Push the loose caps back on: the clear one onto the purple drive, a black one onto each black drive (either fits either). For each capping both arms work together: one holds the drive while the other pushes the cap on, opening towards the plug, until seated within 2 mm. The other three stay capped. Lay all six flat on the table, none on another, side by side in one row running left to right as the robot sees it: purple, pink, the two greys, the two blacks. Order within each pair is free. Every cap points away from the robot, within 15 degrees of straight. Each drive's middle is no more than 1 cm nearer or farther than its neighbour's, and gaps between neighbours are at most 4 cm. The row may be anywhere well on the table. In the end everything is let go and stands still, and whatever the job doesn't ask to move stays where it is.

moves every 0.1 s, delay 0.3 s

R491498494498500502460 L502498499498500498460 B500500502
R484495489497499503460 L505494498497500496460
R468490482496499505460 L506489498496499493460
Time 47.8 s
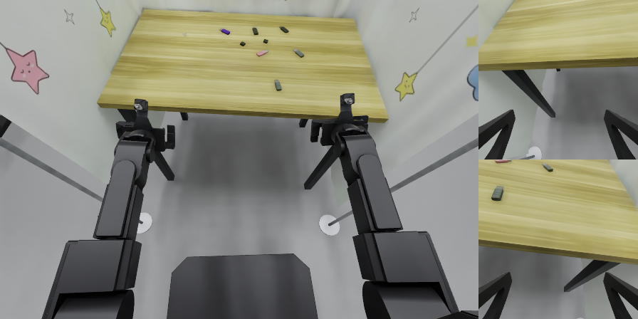C561 R570628354507551586599487500099e578608236 L436631351489553584599516503099e432608233

R460490476494499507481 L506484498496499492480
R456488476495498507500 L508482500497499493500
R461487479496498506500 L509481501498499493500
R473489485497498504500 L509481504500500494500
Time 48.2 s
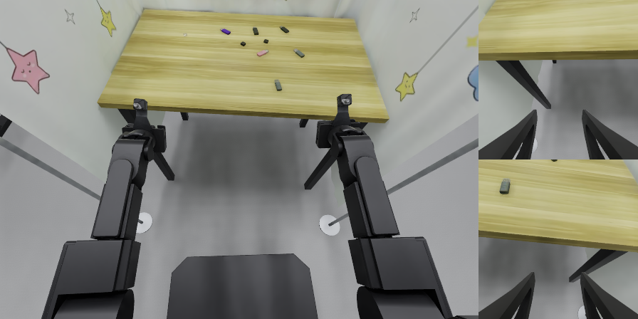C561 R562627347504560580600493500044e574609233 L437632348493562578600509502044e432608233

R481491489498499502500 L507482505501500495500
R491494495 L505486506502500497500
R494496498 L504488506503499498500
R498498499 L504490506
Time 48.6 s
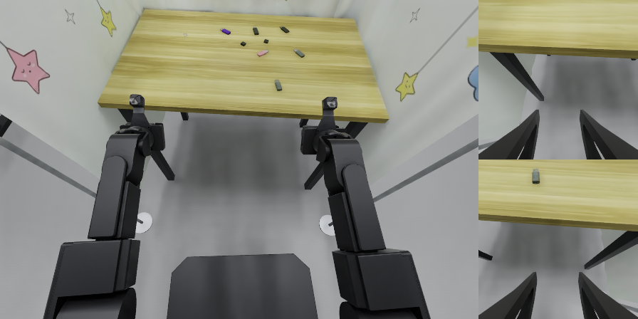C561 R551625341498565576600501501044e567610230 L439629346497566575600502502044e433608233

R499498499 L504490506
R499498499 L503490505
R498498499 L503490505
R499498499 L503492505
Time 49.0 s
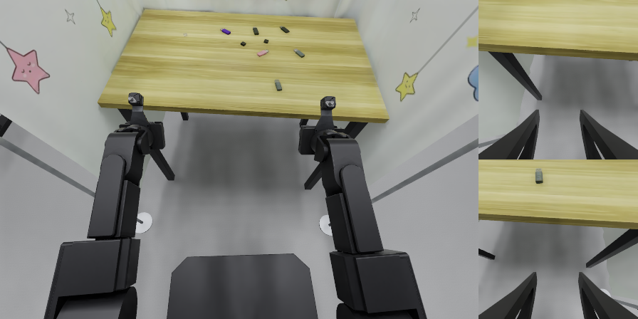C561 R550624341498565576600502501044e566610229 L439629346497566575600501502044e433608233

L502496503
hold
hold
hold
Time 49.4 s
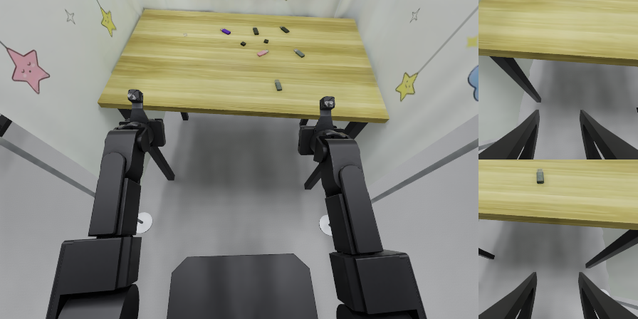C561 R549624340498565576600501502044e566610229 L439626348498565576600501503044e434608234

B505500500
B510500500
B515499500
B519499500
B520499500
B521498500
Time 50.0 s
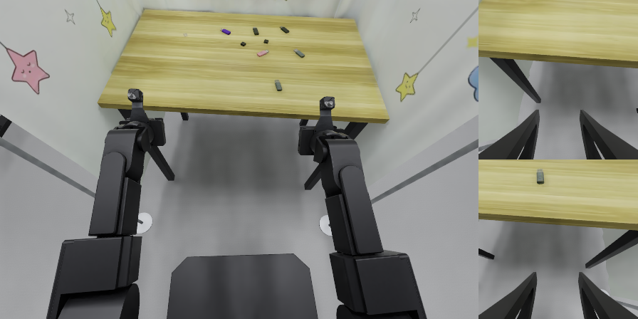C561 R549624341498565576600501502044e566610230 L440626349498565576600500503044e434608235

B520498500
B520498500
B520498500
B520498500
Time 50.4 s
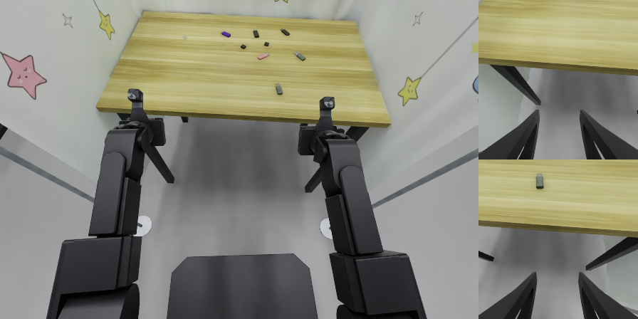C562 R549623337498565576600501502044e566609226 L439625345497565576600500503044e434607231

B520498500
B521498500
B521498500
B521498500
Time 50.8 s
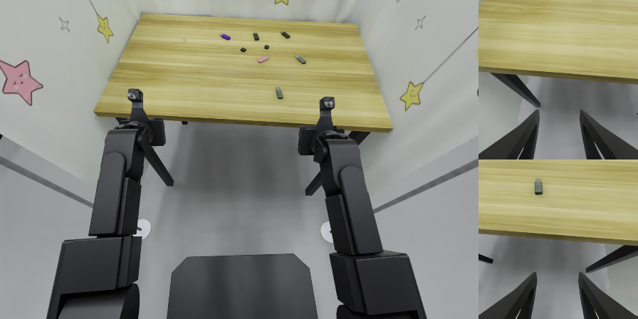C561 R548622339498565576600501502044e565609228 L438625346497565576600500503044e433606233

B520498500
B520497500
B520497500
B520497500
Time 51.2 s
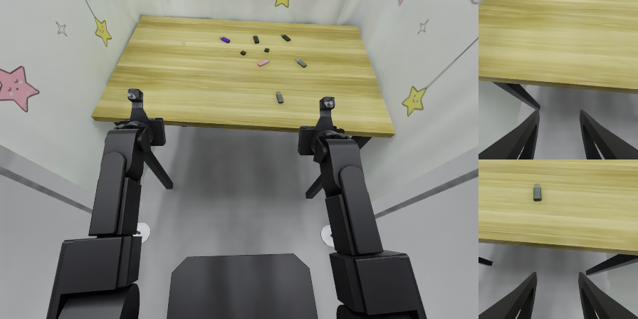C561 R548625338497565576600501503044e565612227 L438627345497565576600500504044e433609231

B520498500
B520498500
B520498500
B520498500
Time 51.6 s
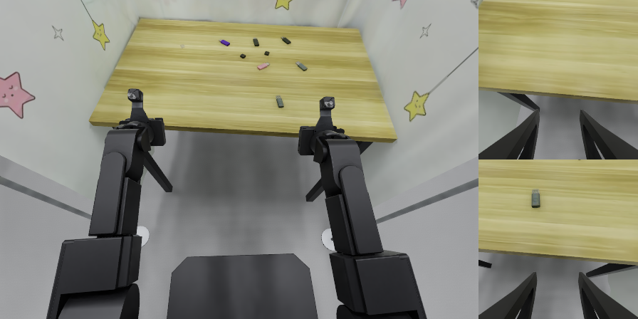C561 R552621342497565576600501503044e570608231 L442624349497565576600500504044e437605235

B521498500
B521498500
B521498500
B520498500
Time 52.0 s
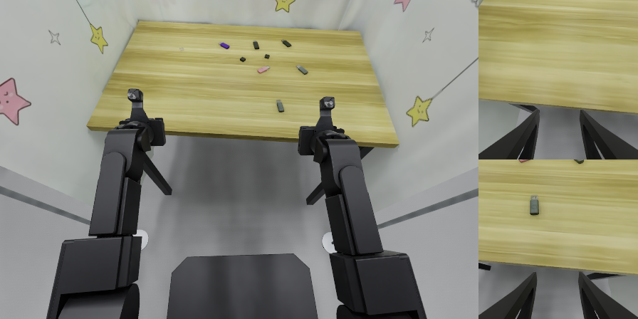C561 R548623342498565576600501503044e566610231 L438626350497565576600500503044e433607236

B520498500
B520498500
B520498500
B520498500
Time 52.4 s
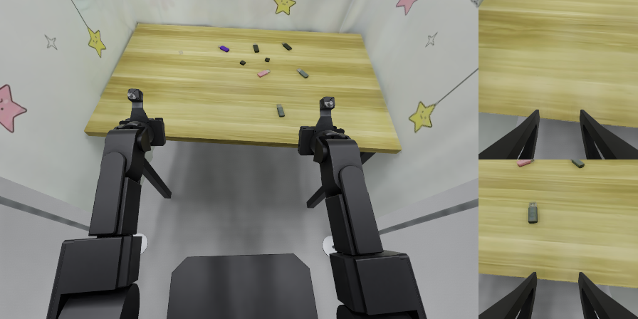C561 R550622344497565576600501503044e567608233 L440624351497565576600500504044e435606238

B520498500
B520498500
B520498500
B521497500
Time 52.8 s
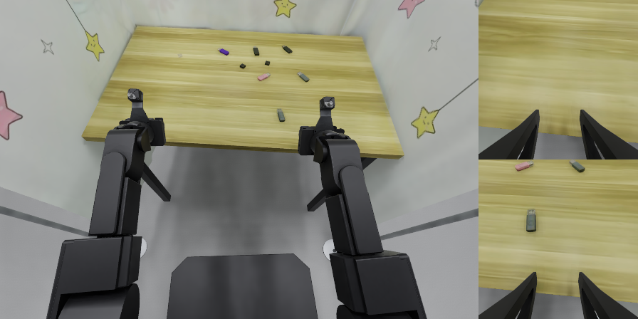C561 R552622342498565576600501502044e569608231 L442624350497565576600500503044e437605236

B521497500
B521497500
B521498500
B520498500
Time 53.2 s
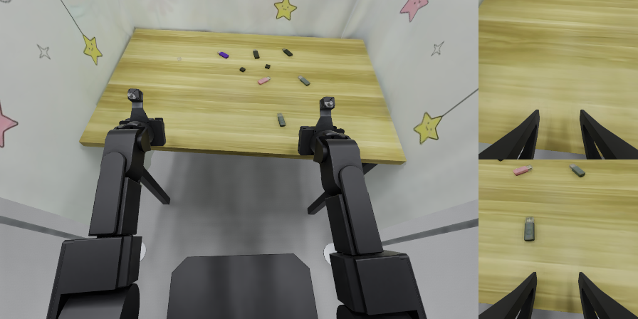C561 R549628343498565576600501502044e566614231 L439630350497565576600500503044e434611236

B520498500
B520498500
B520498500
B520498500
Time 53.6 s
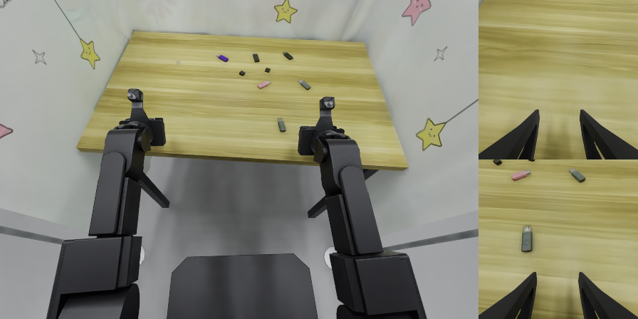C561 R551623340499565576600501501044e567610228 L441626348498565576600500502044e434607235

B520498500
B520498500
B520498500
B520498500
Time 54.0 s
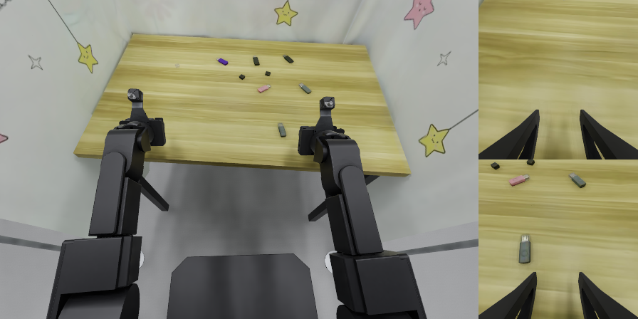C562 R550624340497565576600501503044e568611229 L441627347497565576600500504044e436608233

B520498500
B521498500
B521498500
B521498500
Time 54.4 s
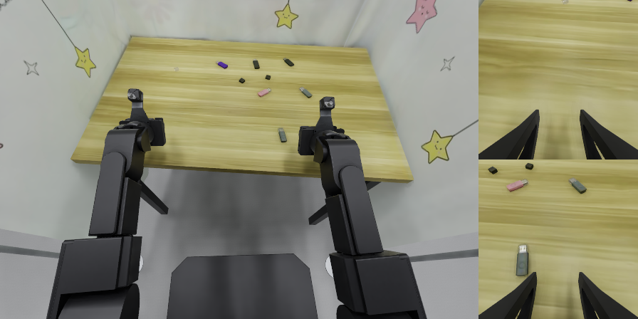C561 R553623342498565576600501503044e571610231 L443626349497565576600500504044e438607235

B520498500
B520498500
B520497500
B520497500
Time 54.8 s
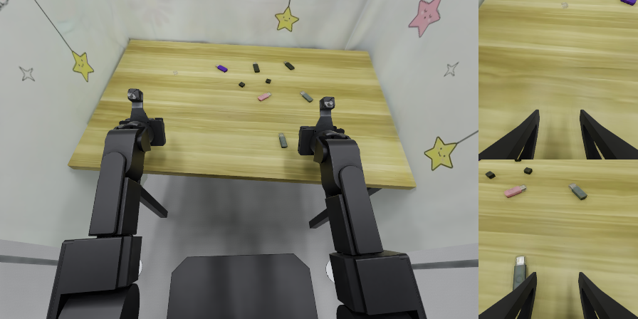C561 R551620341498565576600501502044e568607230 L441622348497565576600500503044e436604235

B520497500
B520498500
B520498500
B520498500
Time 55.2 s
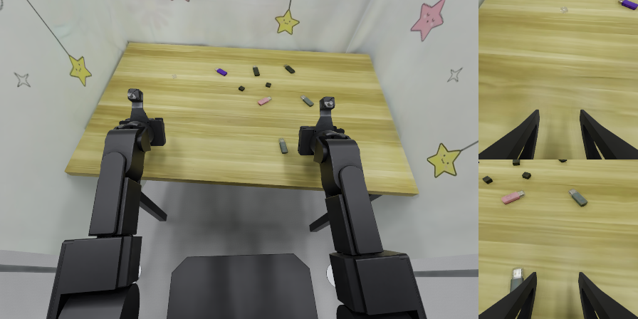C561 R550625339497565576600501503044e569611228 L441627346497565576600500504044e436609232

B521498500
B521498500
B521498500
B521498500
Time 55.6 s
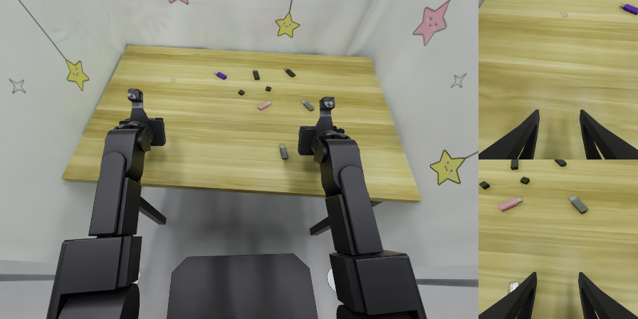C561 R552622344498565576600501502044e570609233 L443625351497565576600500503044e438606238

B520498500
B520498500
B520498500
B520498500
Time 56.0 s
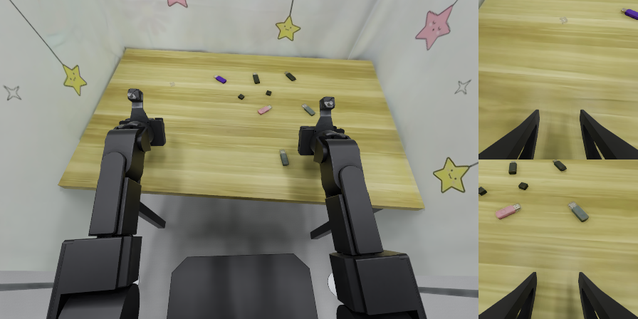C561 R551625338497565576600501503044e568611227 L441627345497565576600500504044e436608232

B520498500
B520498500
B520498500
B520498500
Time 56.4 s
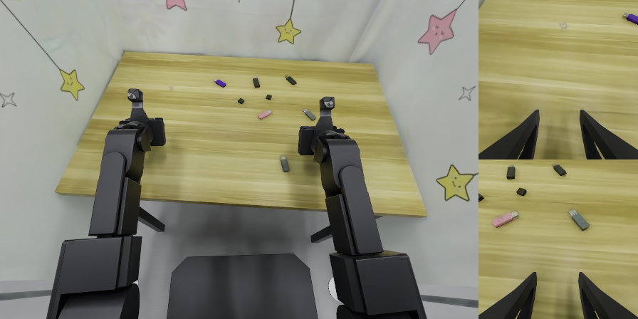C561 R555624345497565576600501503044e573611234 L445627352497565576600500504044e441608238

B520498500
B520497500
B520497500
B521497500
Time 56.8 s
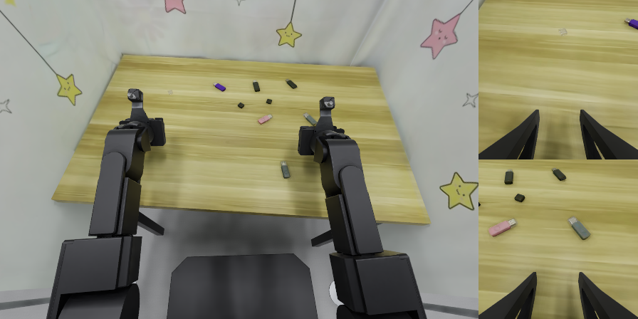C561 R547624342498565576600501502044e564611231 L437626350498565576600500503044e432608236

B521498500
B521498500
B521498500
B520498500
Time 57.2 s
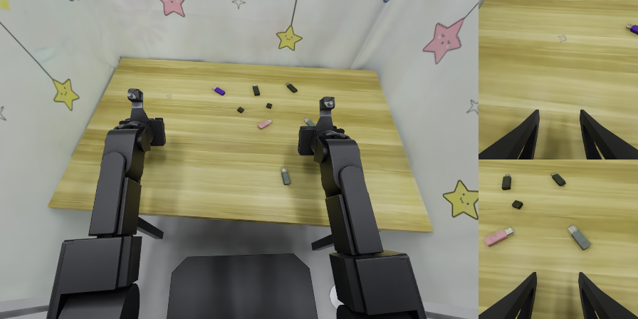C562 R553623339497565576600501503044e571610228 L443625346497565576600500504044e439607232

B520498500
B520498500
B520498500
B520498500
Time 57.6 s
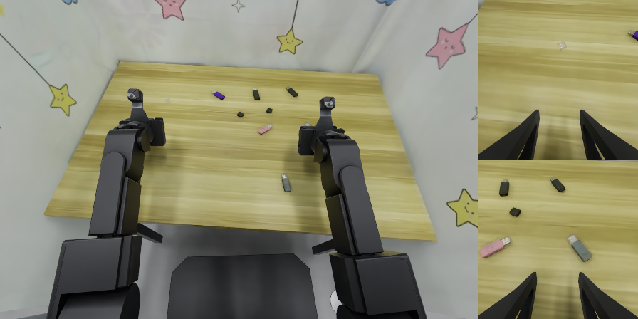C561 R551623342497565576600501503044e570609231 L442625348497565576600500504044e437607235

B520498500
B520498500
B520498500
B520498500
